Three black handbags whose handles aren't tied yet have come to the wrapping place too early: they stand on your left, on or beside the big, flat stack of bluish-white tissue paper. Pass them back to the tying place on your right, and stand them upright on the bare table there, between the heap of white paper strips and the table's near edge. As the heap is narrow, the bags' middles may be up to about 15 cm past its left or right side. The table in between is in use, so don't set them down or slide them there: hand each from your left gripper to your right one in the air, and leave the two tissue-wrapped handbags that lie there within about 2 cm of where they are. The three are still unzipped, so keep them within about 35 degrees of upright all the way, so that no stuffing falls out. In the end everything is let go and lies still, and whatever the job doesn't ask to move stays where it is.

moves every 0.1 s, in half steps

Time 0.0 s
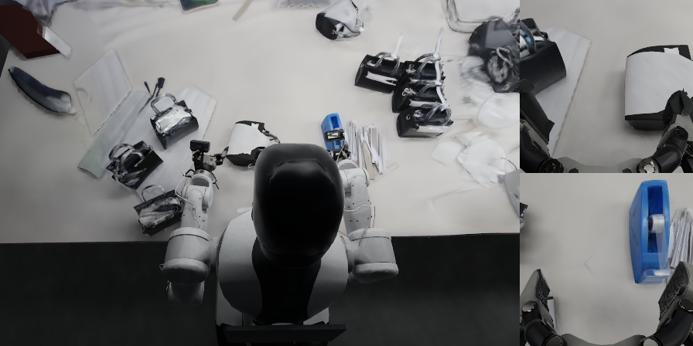C571 R568781374484560579598502518121e589773252 L449775372510529595599502489120e436764233

L491490487500506502500
L480482474503510506500
L460470453503514510492
L453460440503520512492
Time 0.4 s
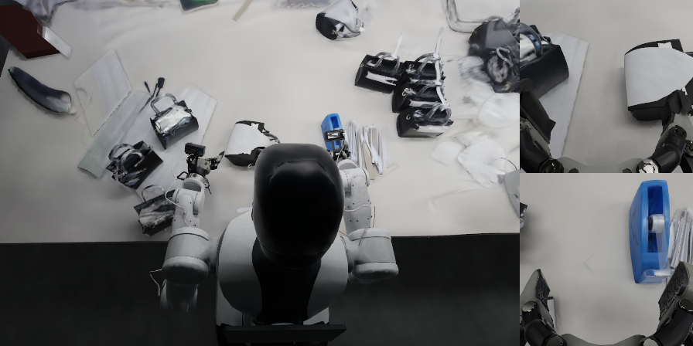C571 R568781374484560579598502518121e589773252 L445770365518528594598505479116e430760227

L440450429503524516487
L433446422504528518491
L431446420506528518488
L429448420504526518492
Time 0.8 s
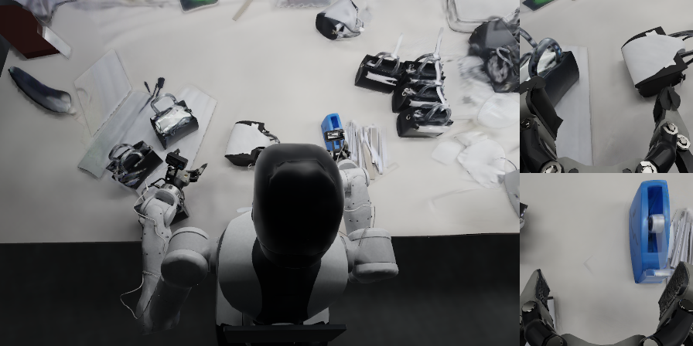C571 R568781374484560579598502518121e589773252 L433758349535527590590516460101e419747215

L429452420504524518488
L429454420506522518492
L427466418505516516489
L424472416505510514492e500434452
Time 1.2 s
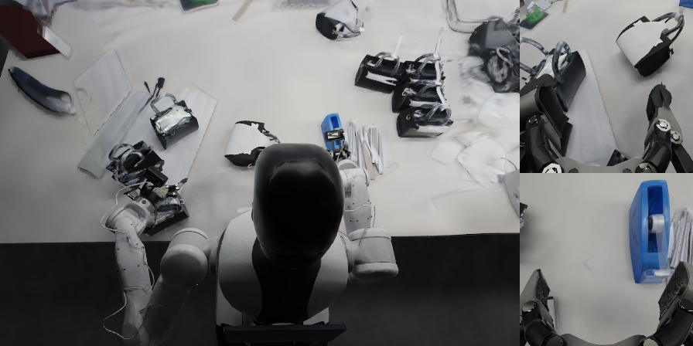C571 R568781374484560579598502518121e589773252 L420749333547527584580528447087e417736206

L422484414507504509490e516444452
L426498410505500510494
L424506410509492507491
L424512408508488505493e539456460
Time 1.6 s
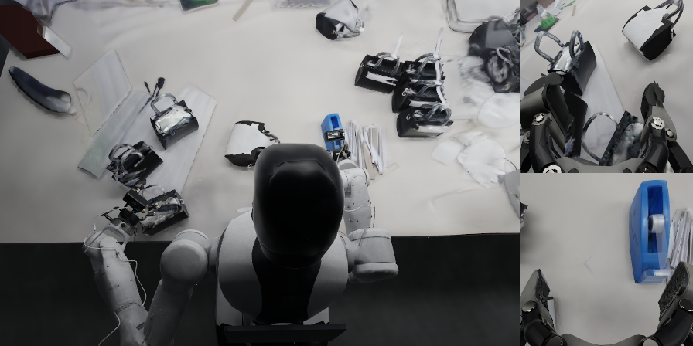C571 R568781374484560579598502518121e589773252 L406747315545523586578537449076e423727197

L424518408508486503491e533454465
L424520406510486505494
L428520408510486505491
L428520408508486503493e501448484
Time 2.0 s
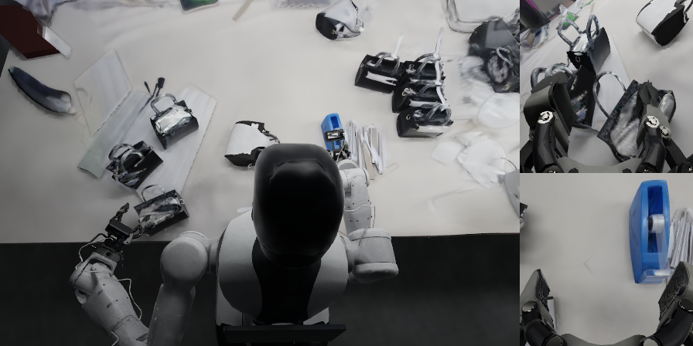C571 R568781374484560579598502518121e589773252 L392750296537516592581544460065e428720192

L451540420500492502494e489446489
L476564430488496499500
L502572450482500496500
L517576464480504496500
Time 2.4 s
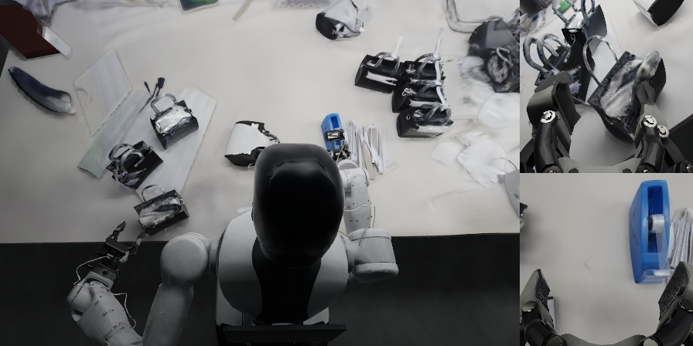C571 R568781374484560579598502518121e589773252 L388762284535523591581540458061e427713191

L518560476484504495500
L515544485488502497500
L507524491492502499500
L502508496
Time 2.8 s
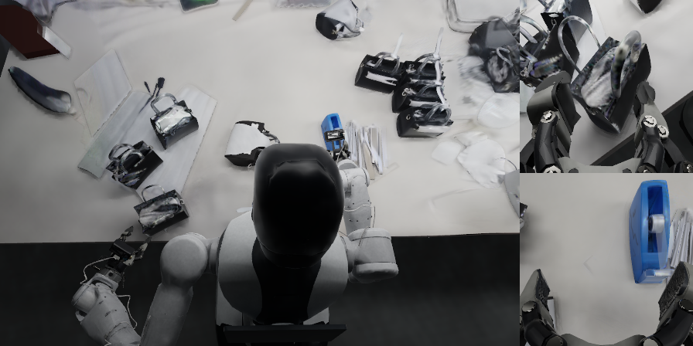C571 R568781374484560579598502518121e589773252 L391770281537529588581536454061e426713191

hold
hold
hold
L505520512
L510536523498500502500
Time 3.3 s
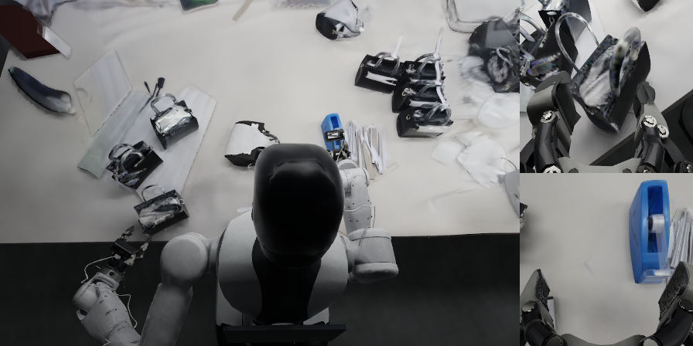C571 R568781374484560579598502518121e589773252 L391772282537530588581535453061e425714191

L515540533
L515532533
L512522525
L510516521
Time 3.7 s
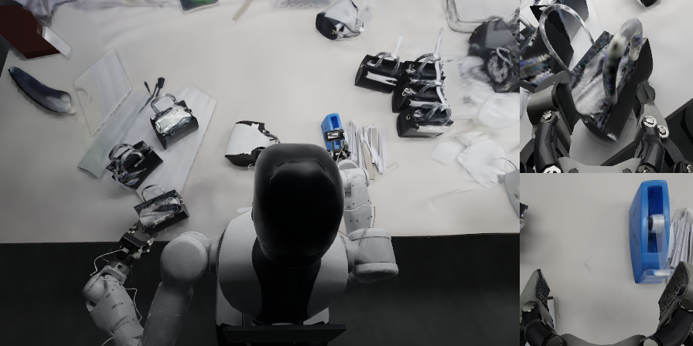C571 R568781374484560579598502518121e589773252 L393778288537531588581536453061e425719193

L508514521e488502505
L508510521e486498505
L509510513
L507506509
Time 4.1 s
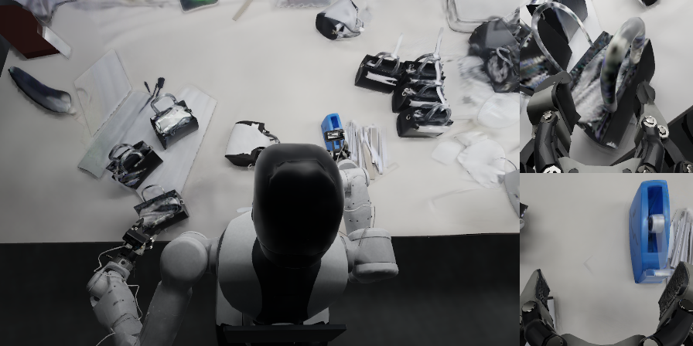C571 R568781374484560579598502518121e589773252 L395781291537531588581536453061e423719194

L505504512
L505506514
L505506514
L505506514
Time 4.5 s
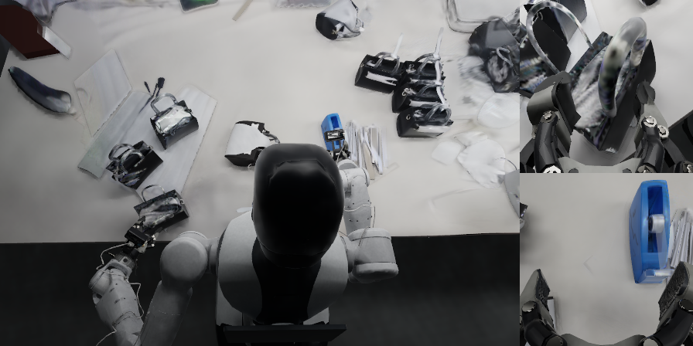C571 R568781374484560579598502518121e589773252 L395782293537531588581536453061e423720194

L503502508500500500460e492494501
L502500504500500500460e492492501
L502500500498500500460
L500500502500500500472
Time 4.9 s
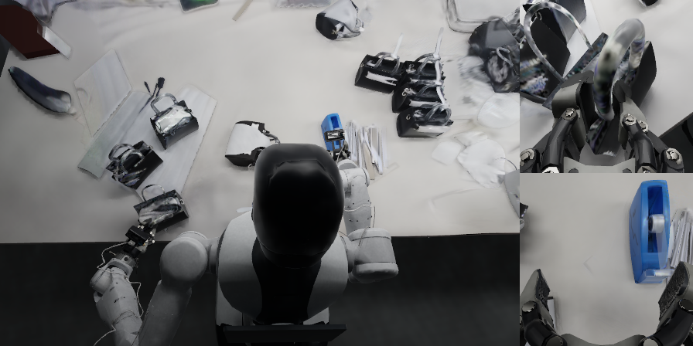C571 R568781374484560579598502518121e589773252 L396782293537531587581535453014e422720194

L498500502500500500484
L498500502500500500489
L500500502500500500490
L500500500500500500490
L500500500500500500491
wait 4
R500482500500494502494 L500484500
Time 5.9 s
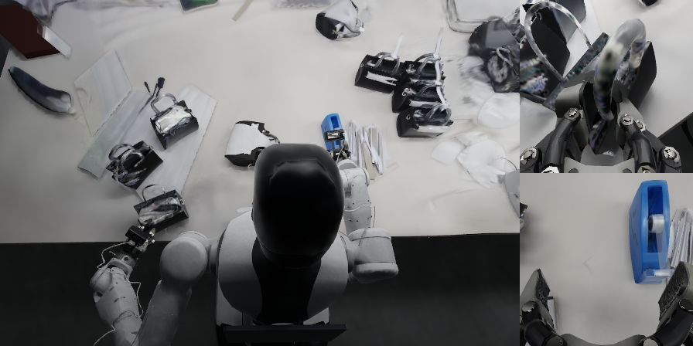C571 R567780373483560578598503519120e590773253 L396782293537531587581535453010e422719194

R500466500500488502494 L500470500
R504436504502482502485 L500444502
R502418502502476504488 L502426502
R498404502505472508482 L511418513504508500491
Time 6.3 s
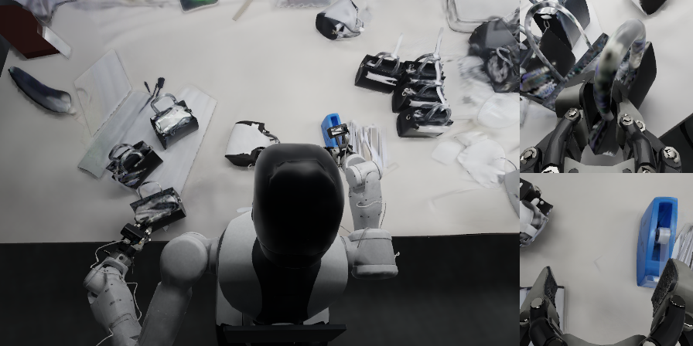C571 R566768372468560574593507535103e595771259 L396771294538531587581535452009e423715193

R494402499503470510487 L520420522504516498491
R485410493503470512487e571468550 L534426541508526495491
R477418490505472512493e576462540 L541430551509532493491
R475430486503472510491 L547432556509536491491e423474541
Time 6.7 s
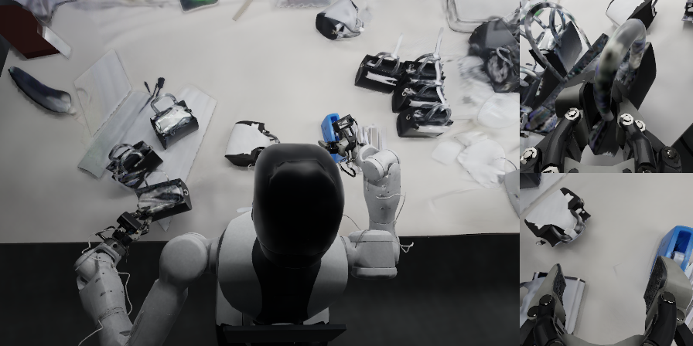C571 R560751370446554565582515556088e606766269 L402758302554526580572534440009e415711196

R469428485501470514493 L547434558509536491491e416470550
R469426485501470516490e548462540 L551440556505536492491
R469426485503470516493e555454537 L551442554505536492491
R470432483501470512491 L557442551507532493491
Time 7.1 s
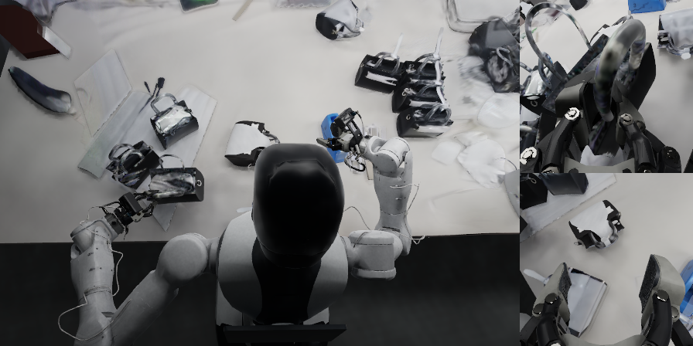C571 R553737365427546550565523573077e614759277 L413746313574520564557532425009e400707207

R466430483501470514494 L563444549505528493491e450482553
R467428485501470514491e530458544 L576452544504524496491e458478546
R464428483501470514493e536450541 L584460539502522500491
R471440487501474512492 L593464532500518500491
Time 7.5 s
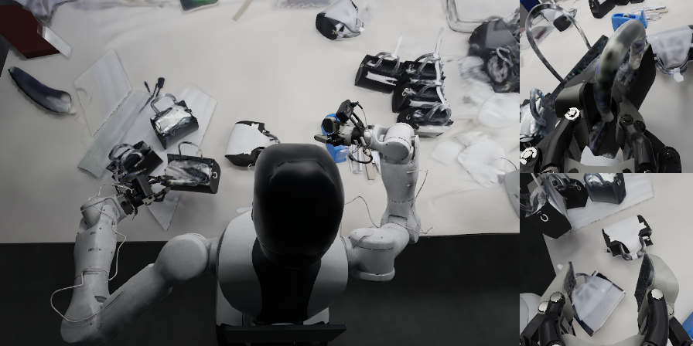C571 R546722361413537532544529585066e618752286 L427738323583519553546532417009e392705216

R473446488501476512495 L601464531498516502491
R479458490501482508495e520464522 L607468527498514504491
R483468493503488506500e533460509 L609468527498514504491
R496488498500494502500 L611470524498514502491
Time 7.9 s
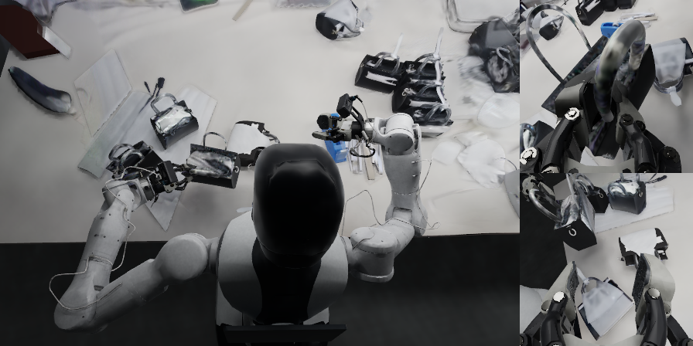C571 R542714359408532522532531590061e621746290 L448733329586523545538531413009e387703225

L611472524498514504491
Re529472489 L609472525496514504491e470502575
Re537464485 L609472525496514504491e471500587
R502506500 L609468525498514504491
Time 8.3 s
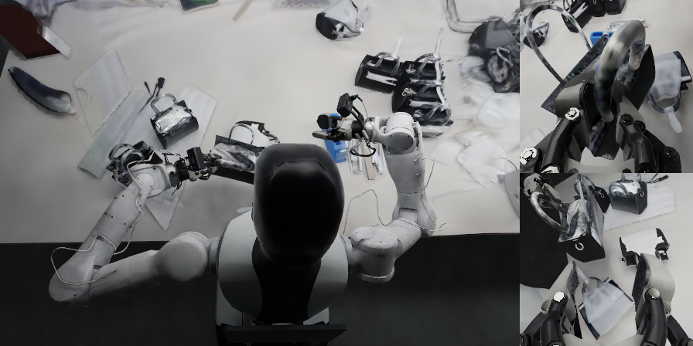C571 R542714359408532521531531590061e625742289 L469728336588528538530529409009e382701241

L608470523498514504491
Re525472490 L609472525498514504491
Re531466487 L609472525498512504491
L596474524498512504491
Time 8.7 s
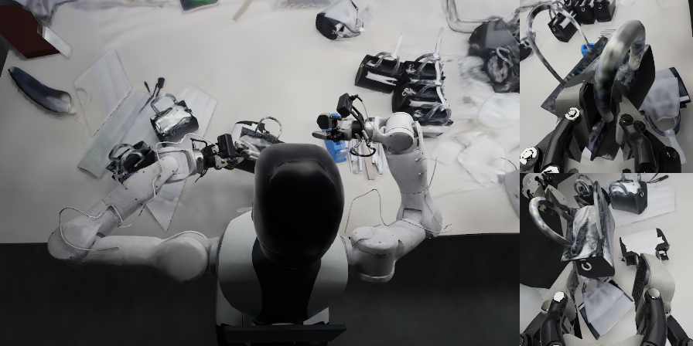C571 R542714359408532521531531590061e628739288 L491724341590531530522527406009e380694265

L584476521500510504492
L560480519500506502492
Re519476492 L545484512500506502492
Re517478492 L521490508e512476527
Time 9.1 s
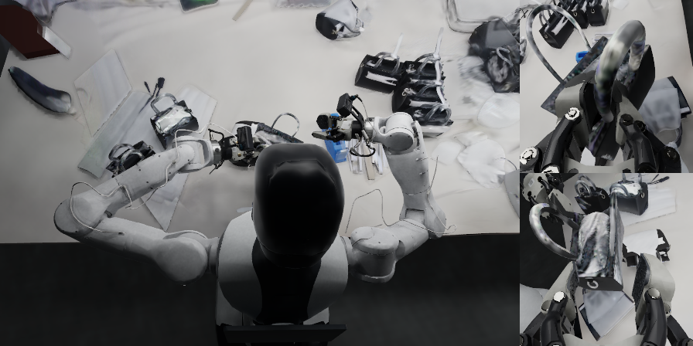C571 R541714359407531521531531590061e629737287 L502721344590534525517526405009e384688279

L506490503e505484508
L500494502
L502494502
L502494500
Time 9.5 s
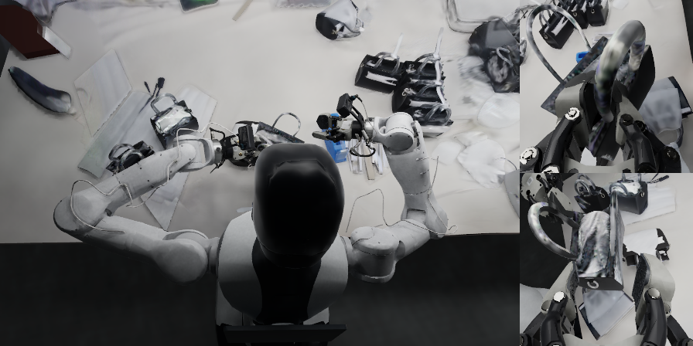C571 R541714359408532521531531590061e630736287 L502721344590534525516527405009e384687280

L500494500
L500494500
hold
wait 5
R482512506501500506500
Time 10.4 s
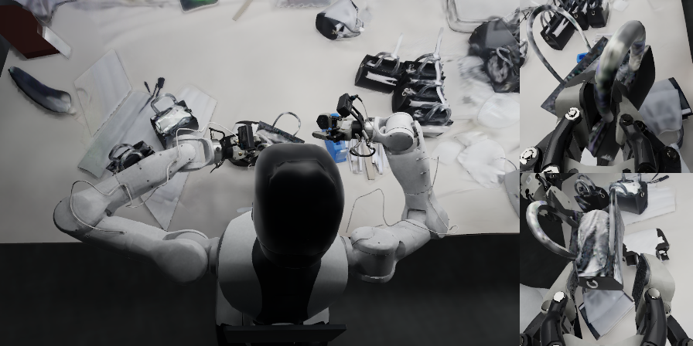C571 R541714360407531522531531590061e630737287 L502720344591534525517527405009e384687280

R463524509501502512500
R455532508499500510500
R458526506499500508500
R470518505501500506500
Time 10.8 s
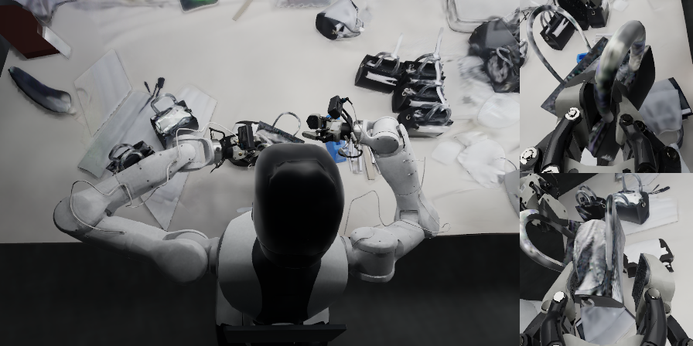C571 R533719362406524523530532590061e626742288 L502720344591534525517527405009e384687280

R474514504
R476508504
R480504506
R484504505
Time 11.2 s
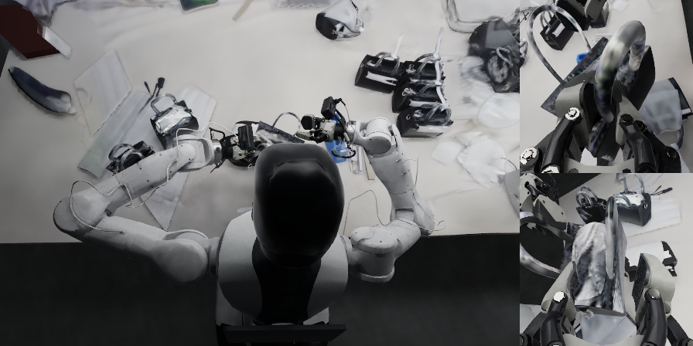C571 R529720362405524522529532590061e624744289 L503720344591534525517527405009e384687280

R490504503
R490504503
R488502505
R486502503
